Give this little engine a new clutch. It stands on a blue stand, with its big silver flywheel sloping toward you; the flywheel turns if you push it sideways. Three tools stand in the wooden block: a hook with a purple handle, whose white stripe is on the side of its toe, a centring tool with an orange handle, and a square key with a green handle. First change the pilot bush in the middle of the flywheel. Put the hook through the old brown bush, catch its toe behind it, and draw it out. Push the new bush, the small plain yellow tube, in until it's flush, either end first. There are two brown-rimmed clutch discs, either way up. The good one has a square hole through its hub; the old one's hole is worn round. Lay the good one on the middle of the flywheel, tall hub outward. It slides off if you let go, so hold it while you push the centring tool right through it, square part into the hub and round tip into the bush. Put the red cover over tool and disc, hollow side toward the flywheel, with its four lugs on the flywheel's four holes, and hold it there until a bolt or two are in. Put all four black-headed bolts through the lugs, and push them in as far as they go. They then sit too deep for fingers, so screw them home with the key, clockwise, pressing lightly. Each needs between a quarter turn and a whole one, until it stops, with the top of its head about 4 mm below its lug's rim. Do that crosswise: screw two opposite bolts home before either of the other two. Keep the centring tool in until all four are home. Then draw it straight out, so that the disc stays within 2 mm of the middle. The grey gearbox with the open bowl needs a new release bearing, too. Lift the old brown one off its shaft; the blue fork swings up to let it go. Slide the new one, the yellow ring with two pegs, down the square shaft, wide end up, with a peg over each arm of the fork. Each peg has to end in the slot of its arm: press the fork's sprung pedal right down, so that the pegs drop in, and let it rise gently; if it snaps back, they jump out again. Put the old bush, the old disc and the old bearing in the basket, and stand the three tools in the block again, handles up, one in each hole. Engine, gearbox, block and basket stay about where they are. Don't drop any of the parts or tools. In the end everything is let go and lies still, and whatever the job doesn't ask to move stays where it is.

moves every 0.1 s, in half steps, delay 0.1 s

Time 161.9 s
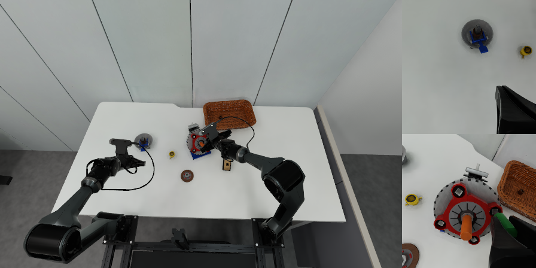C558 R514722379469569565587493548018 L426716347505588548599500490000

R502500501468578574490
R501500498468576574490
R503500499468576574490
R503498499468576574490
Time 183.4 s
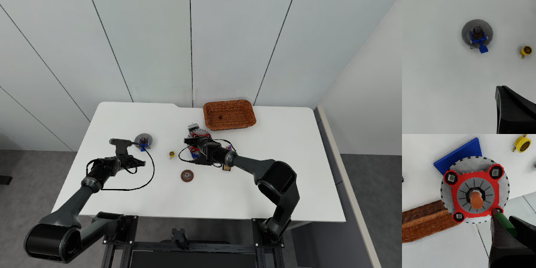C558 R501717376476574563404472497018 L426716347505588548599499490000

R491500511493524524490
R500500500500500500490
R500500500500500500490
R500500500502492492490
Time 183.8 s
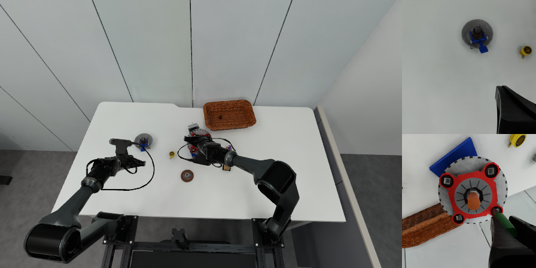C558 R501716376476574563405469500018 L426716347505588548599499490000

hold
hold
hold
hold
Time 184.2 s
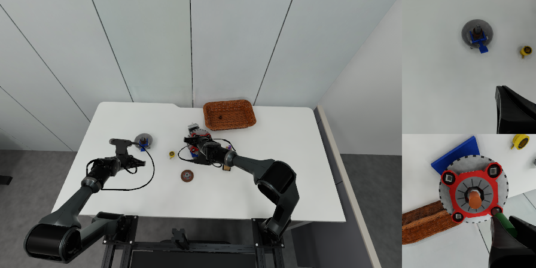C558 R501716376476574563405469499018 L426716347505588548599499490000

R501498498
R501494494
R506486485
R509476477
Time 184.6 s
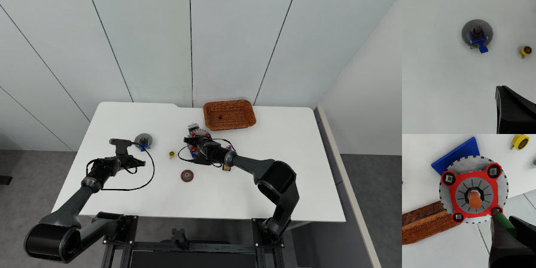C558 R501716376476574563405469500018 L426716347505588548599499490000

R510466476502498497490
R504456477505496496490
R501470487505496496490
R498484496
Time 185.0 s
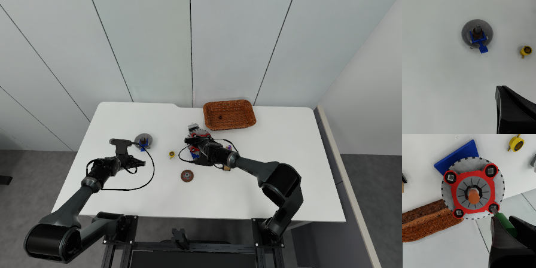C558 R502713373476574563404471499018 L426716347505588548599499490000

R495494504
R494496506
R493498508
R492500509
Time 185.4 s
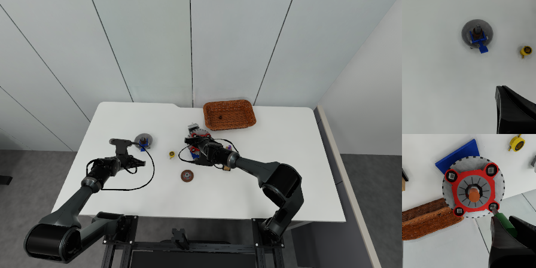C558 R502713373477574563404471499018 L426716347505588548599499490000

R491498507
R493496505
R495494504
R495492504
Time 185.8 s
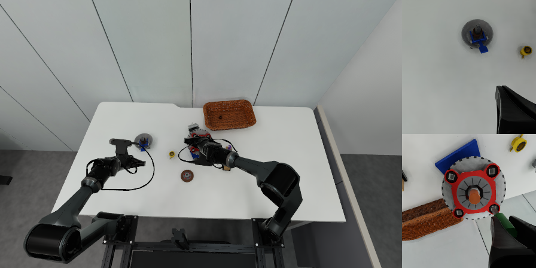C558 R501714374477574563404472498018 L426716347505588548599499490000

R495492504
R495492501
R496494502
R497496501
R497496501
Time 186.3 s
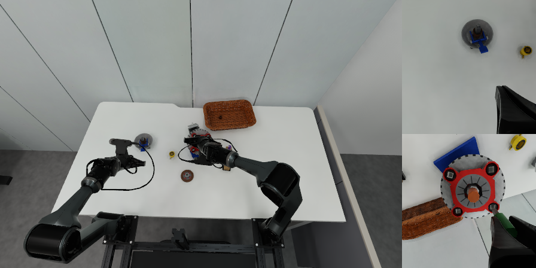C558 R501713374476574563404471498018 L426716347505588548599499490000

hold
hold
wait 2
R497502501501502503490
R495504504500504504490
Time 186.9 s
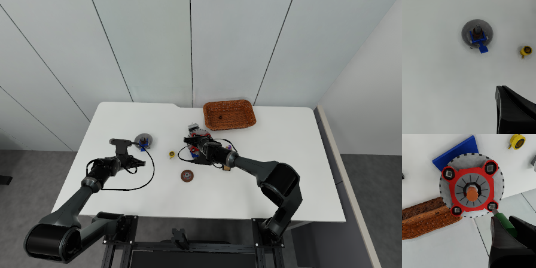C558 R501713375476573564404471498018 L426716347505588548599499490000

R494508506
R495512509
R494512510
R496512511
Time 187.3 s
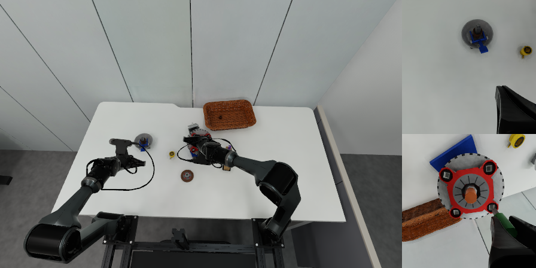C558 R500714376476573564405469499018 L426716347505588548599499490000

R496510511
R498510511
R499508509491524523490
R500506504480548546490
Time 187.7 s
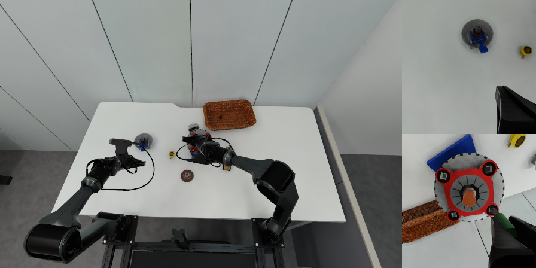C558 R499715377475573564406467501018 L426716347505588548599499490000

R501506503472566563490
R501508503469572568490
R502508504469574568490
R504510505469574568490
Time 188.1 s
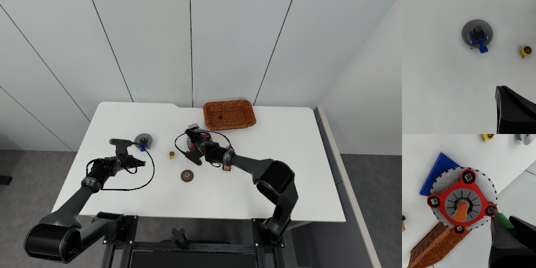C558 R499715376472573563432439541018 L426716347505588548599499490000

R504510505469576568490
R503512502467576569490
R503512502467576569490
R503512502467576569490
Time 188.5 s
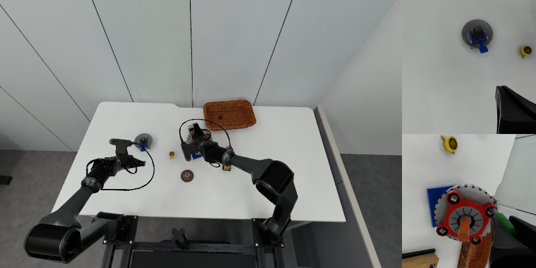C558 R498716376470572563482431570018 L426716347505588548599499490000

R504512505468576570490
R504512505468576570490
R504512505468576570490
R500500500500500500490
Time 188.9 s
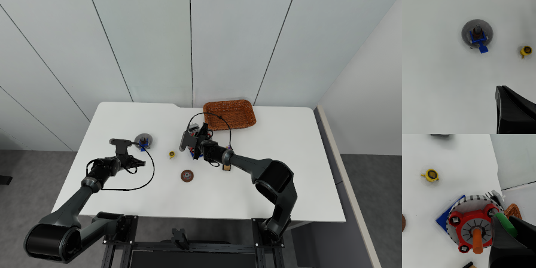C558 R497716375469570564539447576018 L426716347505588548599499490000

R500500500500500500490
R500502500501494494490
R500502500497506505490
hold
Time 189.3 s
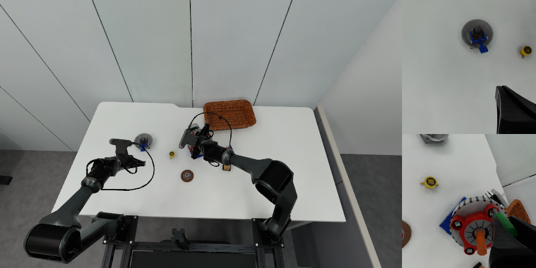C558 R497716375469570564537447576018 L426716347505588548599499490000

hold
hold
R505492491
R508484482
R512482479510478476490
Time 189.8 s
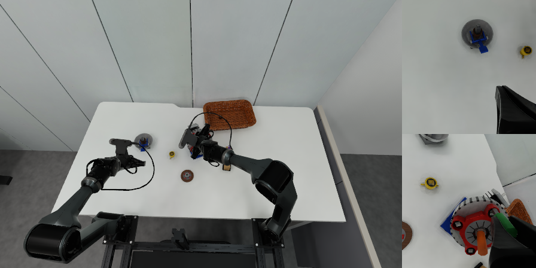C558 R497716375469570564539448576018 L426716347505588548599499490000

R513482478522450450490
R515486479531428428490
R518490478534418418490
R514488480537412413490
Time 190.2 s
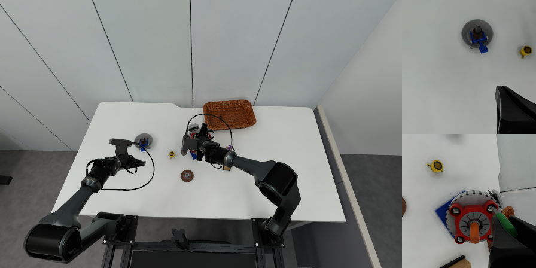C558 R500714373471572563495433574018 L426716347505588548599499490000

R509488480537410413490
R506486482537408413490
R506486482536408415490
R506486485536408415490
